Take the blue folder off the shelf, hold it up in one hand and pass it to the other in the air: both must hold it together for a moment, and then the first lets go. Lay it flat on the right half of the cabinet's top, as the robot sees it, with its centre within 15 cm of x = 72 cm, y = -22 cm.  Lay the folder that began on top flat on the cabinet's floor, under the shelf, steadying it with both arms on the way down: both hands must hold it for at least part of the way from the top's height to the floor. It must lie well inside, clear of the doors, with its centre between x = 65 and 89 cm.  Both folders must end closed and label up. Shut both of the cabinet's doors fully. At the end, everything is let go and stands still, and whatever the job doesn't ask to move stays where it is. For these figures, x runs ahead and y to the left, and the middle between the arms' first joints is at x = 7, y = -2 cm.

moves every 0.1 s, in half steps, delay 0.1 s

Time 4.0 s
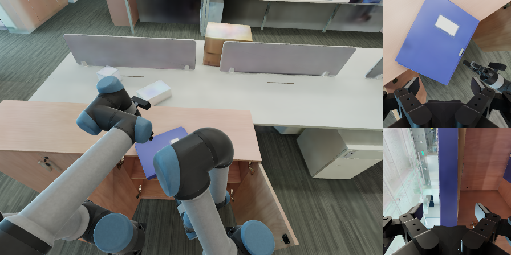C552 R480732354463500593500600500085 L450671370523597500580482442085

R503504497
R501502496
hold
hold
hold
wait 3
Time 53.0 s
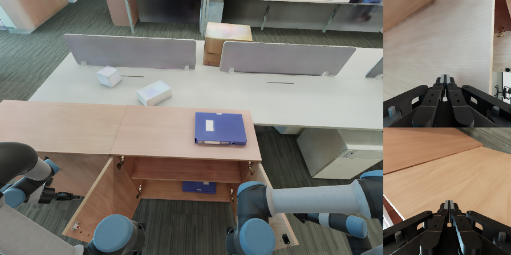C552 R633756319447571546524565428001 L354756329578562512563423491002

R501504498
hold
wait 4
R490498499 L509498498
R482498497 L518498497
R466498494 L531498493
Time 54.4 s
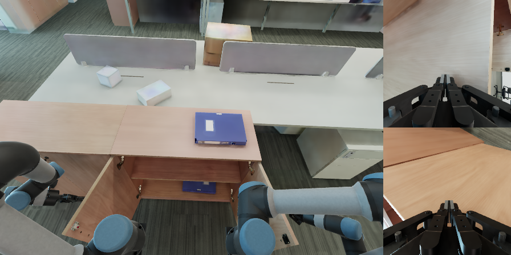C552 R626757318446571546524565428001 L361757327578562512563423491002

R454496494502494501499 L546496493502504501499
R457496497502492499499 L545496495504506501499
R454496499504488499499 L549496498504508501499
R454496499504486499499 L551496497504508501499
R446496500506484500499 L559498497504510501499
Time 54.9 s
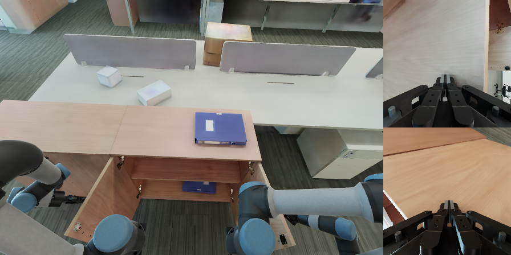C552 R619757317445570545526566430001 L368756325578562511563423489002

R439496502507482498499 L566498497506512502499
R423496506511478499499 L582498500506514502499
R409496510513474498499 L594496501508518502499
R390496519515468498499 L612496509510522503499
R372496528520462498499 L628496518511524503499
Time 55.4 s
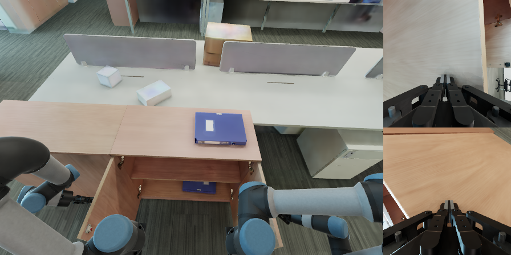C552 R610757317441569543533569436001 L379757325578562507562423484002

R358496543522460496499 L639496530513526506499
R348496554525458495499 L647498540515528507499
R348496569527460494499 L648498555517528507499
R348496580528462490499 L647498565517526507499
R358496589529466486499 L643496579519524508499
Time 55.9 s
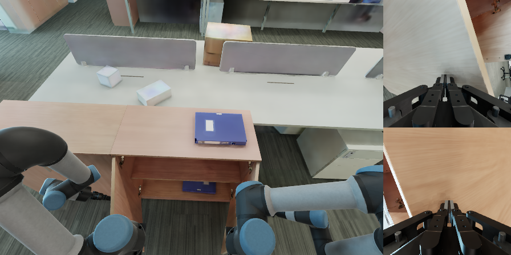C552 R589757324435566538547574452001 L399757329577564501561427470002

R365498593528468483499 L638496590519522508499
R375498596527472479499 L632494596520520508499
R383498598528476477499 L626494601520518508499
R391496597528478477499 L619494599519508508499
R398496596528482477499 L613496597515500507499
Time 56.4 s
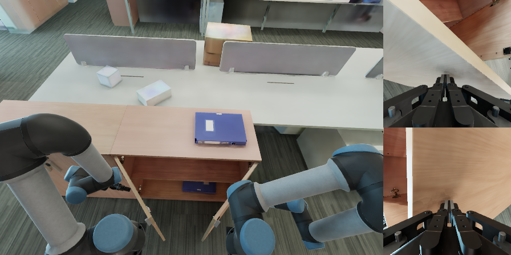C552 R570757338435567537560575471001 L419757342574568499561433457002

R406496591527484479499 L602496590511488505499
R411494586527488481499 L593498585508478502499
R421494581526490483499 L586498576506470500499
R427494576524492484499 L577496571504466499499
R436496575523492486499 L570496567507464498499
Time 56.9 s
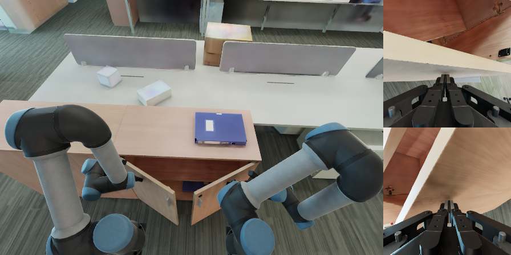C552 R556757352440568542570570487001 L435757357571570509566438458002

R440498574522492488499 L566498566509464498499
R448498574522494488499 L559498566513466500499
R455500574521494487499 L554500564516470501499
R460498571520496489499 L548500563518472501499
R465498569520496489499 L544500561521476500499
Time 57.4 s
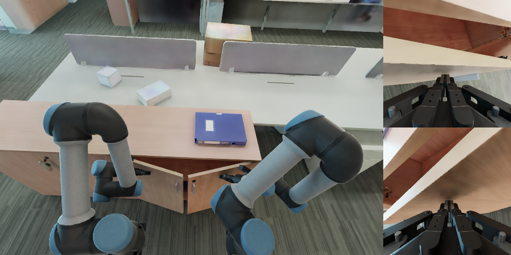C552 R548757362443567547575566496001 L443757366568569524572440467002

R468496565519496491499 L540498556523478501499
R471494560517496493499 L534496552521480500499
R477492549514496494499 L527496542519484499499
R482492540512496495499 L521494534515488498499
R487492528507498498499 L516496524511492499499
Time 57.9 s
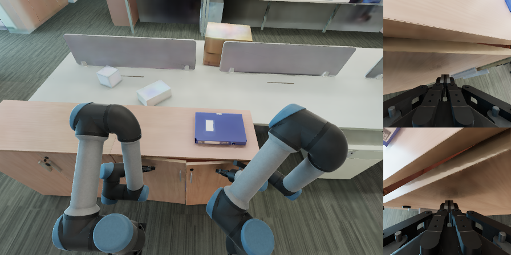C552 R544757371445565551577563503001 L448757374565566538576443469002

R492494519 L510498516507496498499
R495496511 L506498508
R498496508 L505500506
R498496506 L503500503
R499496504 L503500503
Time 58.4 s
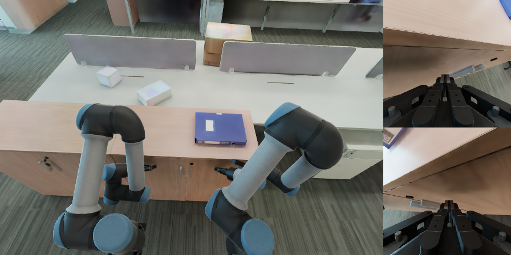C552 R542757373445565552578563505001 L450756376564564542577444469002

R499496504
hold
hold
hold
R510494488500500500540 L490492491500500500540
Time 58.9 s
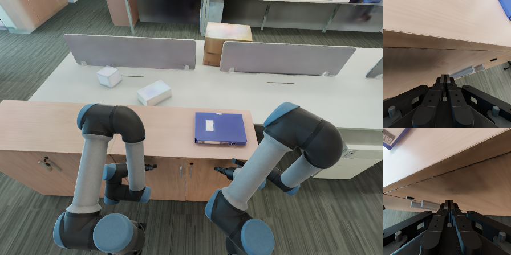C552 R542756374445565553578563505001 L450756376564564542577444469002

R519486479500500500540 L481484482500500500540
R538470457500500500540 L459468463500500500540
R554456439500500500540 L439452446500500500540
R566442426500500500540 L424440433500500500540
R574434416500500500540 L416432425500498500540
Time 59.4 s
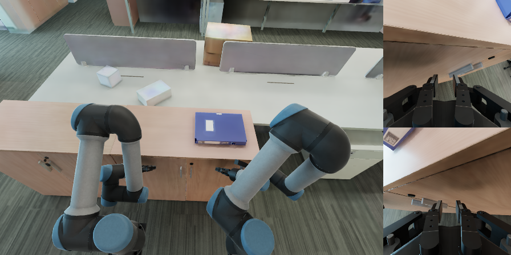C552 R546753370445565553578562506031 L446753373564564542576444469034

R567440424500500500540 L423438429500498500540
R556446433499500502540 L434446436500498500540
R537462453499500502540 L455462455500500500537
R522476469499500502528 L471474470500500500525
R512486483499500502514 L484486483500500500510
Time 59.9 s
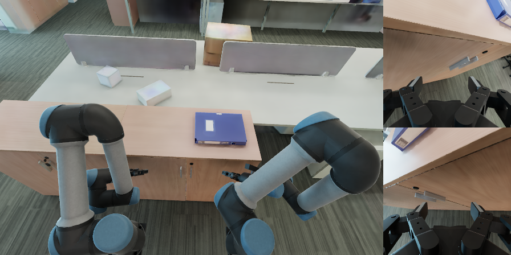C552 R556745360445565553578562506075 L436745363564564543577444469078

R503492489499500502505 L491492489
R500496494 L495494494
R499498496 L497496495
L497496497
hold
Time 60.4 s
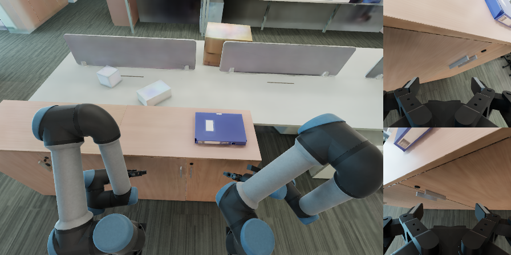C552 R557744358445564553578562506085 L435744362564564542577444469085

hold
hold
hold
hold
hold
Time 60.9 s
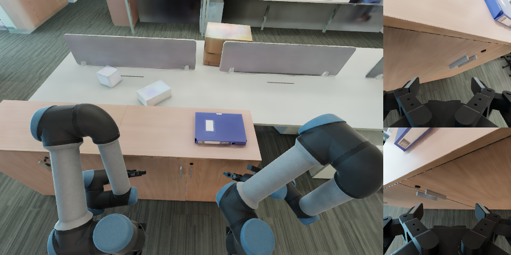C552 R557744358445564553578562506085 L434743362564564543577444469085

hold
hold
hold
hold
hold
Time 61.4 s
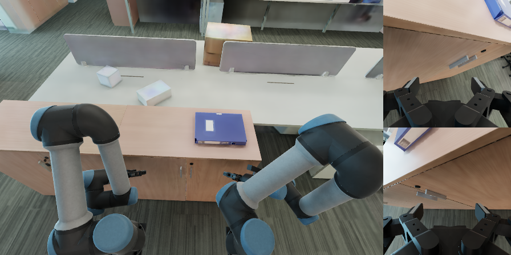C552 R557744358444564553578563505085 L434743362564564543577444469085

hold
hold
hold
hold
hold
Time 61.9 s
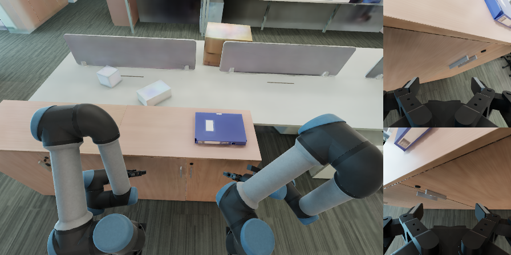C552 R557744358444564553578563506085 L434744362564564543577444469085

done
